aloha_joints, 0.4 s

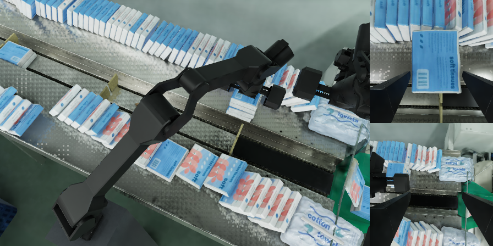R joints 12 109 99 -53 3 9, 459 -158 323, 47 4 -88, 6 -100 -2, 86. L joints -27 147 125 -49 -11 -25, 520 25 148, 37 3 -93, 1 -100 -3, 86. Camera -1 -13 864, 43 21 -88, 43 -90 0
[-0.469, 2.563, 2.174, -0.855, -0.192, -0.435, 1.00, 0.215, 1.902, 1.732, -0.917, 0.060, 0.150, 1.00]

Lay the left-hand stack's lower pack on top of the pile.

[-0.474, 2.346, 2.106, -1.001, -0.197, -0.437, 1.00, 0.215, 1.902, 1.732, -0.917, 0.060, 0.150, 1.00]
